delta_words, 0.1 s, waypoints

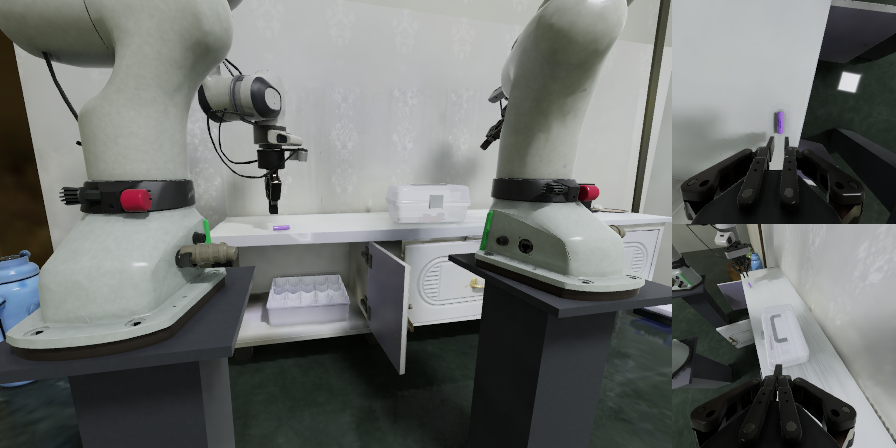R 504 -90 945, -61 79 8, 12 0 99, 0. L -183 105 779, -1 100 2, 39 2 -92, 20. Camera 498, 0 19 98, 100 0 0

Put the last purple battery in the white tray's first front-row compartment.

R left 1 near 1 tipaway 0 close 1 L right 1 down 5 away 2 tipnear 1 cw 1 tipright 1 open 1
